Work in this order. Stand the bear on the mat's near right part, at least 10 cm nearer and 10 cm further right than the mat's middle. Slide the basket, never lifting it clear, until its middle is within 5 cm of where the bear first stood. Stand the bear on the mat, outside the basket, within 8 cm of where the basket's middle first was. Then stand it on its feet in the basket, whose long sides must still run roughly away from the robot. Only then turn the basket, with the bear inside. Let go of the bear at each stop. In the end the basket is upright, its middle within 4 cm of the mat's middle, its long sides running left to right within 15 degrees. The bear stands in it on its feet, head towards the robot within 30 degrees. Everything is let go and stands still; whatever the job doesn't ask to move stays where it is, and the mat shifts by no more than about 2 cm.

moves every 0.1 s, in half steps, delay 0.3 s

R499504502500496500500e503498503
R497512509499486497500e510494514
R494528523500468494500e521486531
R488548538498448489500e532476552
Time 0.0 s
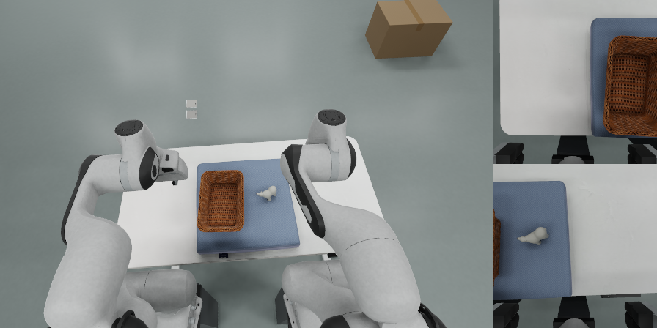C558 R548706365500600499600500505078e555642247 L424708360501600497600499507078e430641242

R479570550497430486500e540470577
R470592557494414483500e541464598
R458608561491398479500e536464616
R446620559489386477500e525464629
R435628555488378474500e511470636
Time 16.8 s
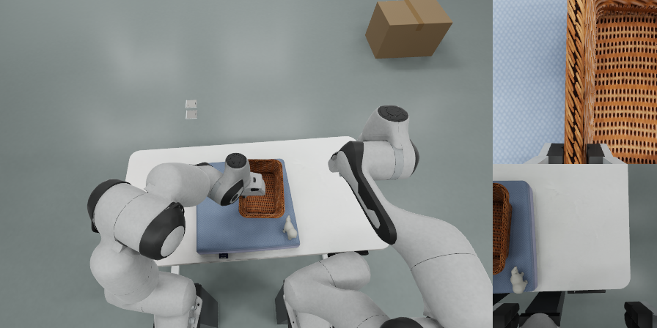C558 R584701364500600500600500506077e579649244 L488768376501600502600499499016e439638304

L512496490
L510496489
L507498492
L502498494
hold
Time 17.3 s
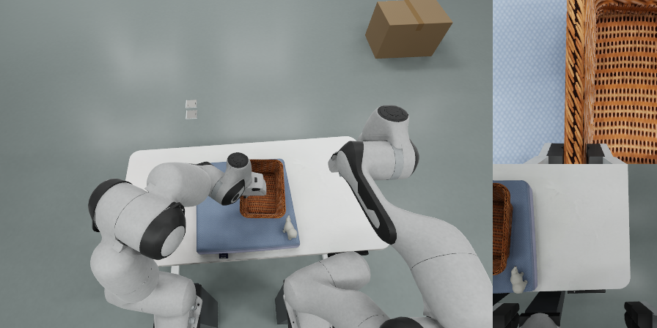C558 R584701364500600500600500506077e579649244 L490767375501600501600500499016e439638304

L494500500
L494500500
L495500502
L495500502
L495500502
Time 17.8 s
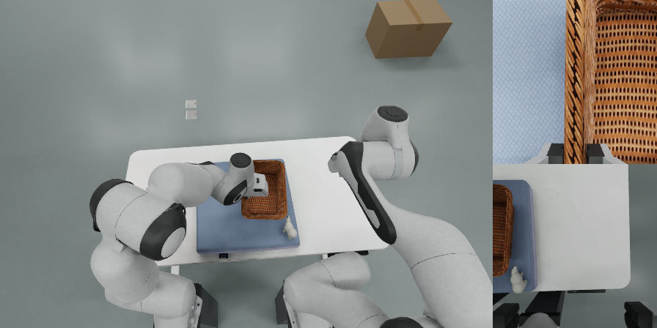C558 R584701363500600500600500506077e579649244 L490767374500600500600500499016e440638304

L496500500
L496498500
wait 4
L498498499501500498527
L501498498501500498527
L501498498500502500517
hold
hold
hold
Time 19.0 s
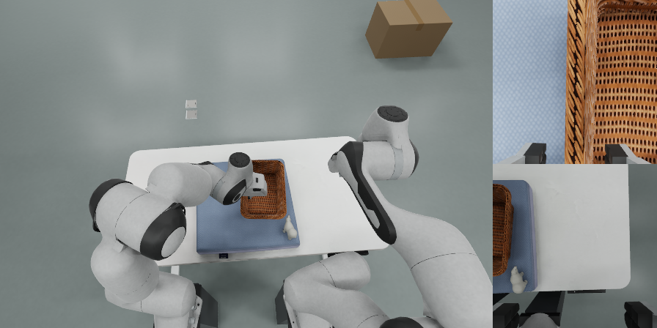C558 R584701364500600500600500505077e579649244 L490767374500600499600500499044e440638304

hold
hold
L503470497500500500536
L505442498500500500536
L525430484502498501523
L545428470
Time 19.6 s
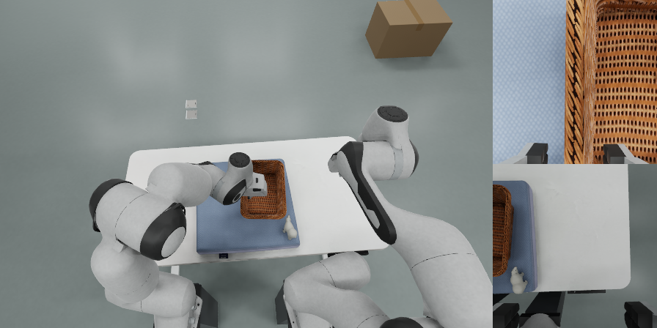C558 R584701364500600500600500505077e579649244 L490767374500600499600500498055e440638302

L563450457502494501500
L573474448500486500500
L575492447500480500500
L574502449498478499500
L573504452498474499500
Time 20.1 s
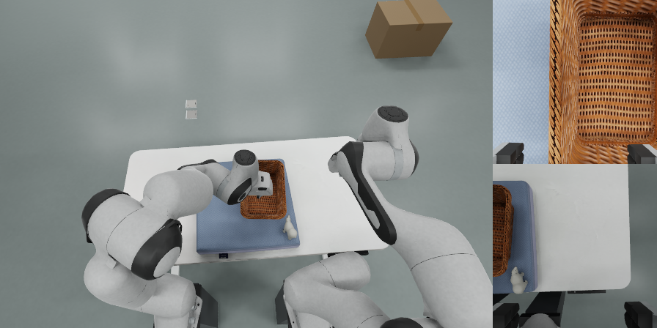C558 R584701363500600500600500505077e579649244 L497757369500600500600500499078e440636295

L575504453498472499500
L578506456498472499500
L582506458498472499500
L584508458497472501500
L583510460497472501500
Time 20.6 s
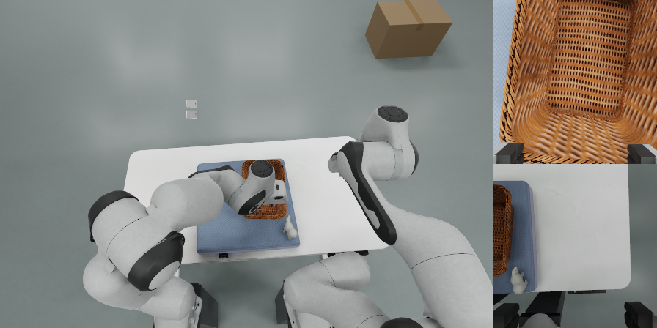C558 R584701363500600500600500505077e579649244 L510756358500600501599500512078e442636292

L585512461499472502500
L582512464499474502500
L562512476499480502500
L556512482497484501500
L549512488499486502500
